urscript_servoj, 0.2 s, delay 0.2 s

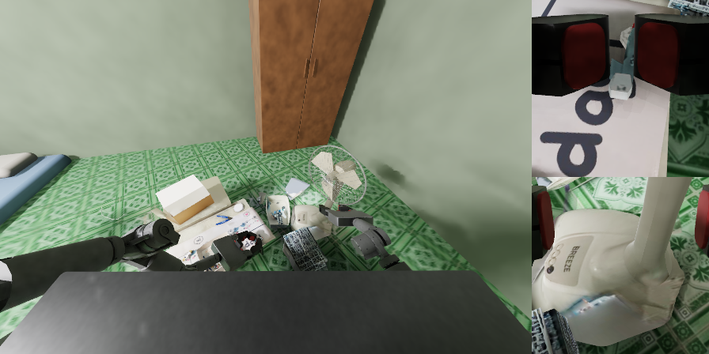R joints 102 -91 74 76 -16 -43 -155, 693 -421 154, 73 -2 -68, -1 -100 2, 106. L joints -129 -98 67 45 43 -46 24, 540 64 35, 55 -62 -56, -74 -67 0, 3. Torso joints 309. Base. Camera 134 -1 995, 71 1 -70, 0 -100 -1
servoj([1.7738, -1.5856, 1.2853, 1.3241, -0.2851, -0.7518, -2.7139]) # right
rq_move(0) # right
servoj([-2.2443, -1.7156, 1.1629, 0.7844, 0.7437, -0.8029, 0.4214]) # left
rq_move(249) # left
set_torso([0.309])
set_base([0.000, 0.000, 0.0000])

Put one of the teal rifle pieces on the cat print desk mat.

servoj([-2.2096, -1.7157, 1.1652, 0.7244, 0.7633, -0.7848, 0.3936]) # left
rq_move(253) # left
set_base([0.000, 0.000, 0.0005])
